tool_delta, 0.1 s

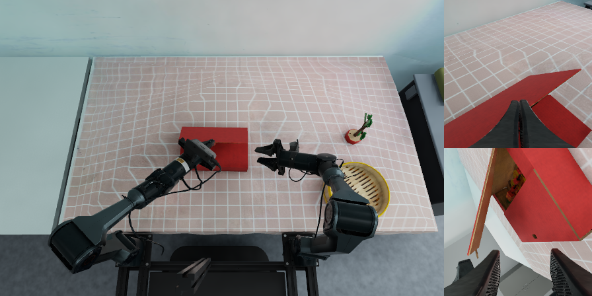R 133 886 303, -85 45 29, 24 81 -54, 40. L -41 817 321, 60 40 69, 76 -1 -65, 0. Camera 1016, 0 94 35, 100 0 0

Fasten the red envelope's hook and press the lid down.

R500501500500500500501 L482500511500494500500
